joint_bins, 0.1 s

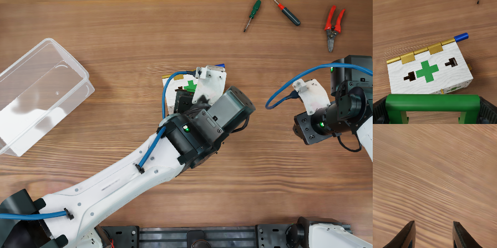R joints -3 78 62 -65 -5 -25, 254 -254 146, 16 7 -98, 37 -93 -1, 32. L joints -54 92 69 -32 -35 -30, 321 -10 190, 75 -2 -66, -13 -99 -11, 70. Camera 62 27 786, 31 0 -95, -2 -100 0

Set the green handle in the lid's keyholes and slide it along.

128 128 128 128 128 128 88 127 130 121 149 117 131 172
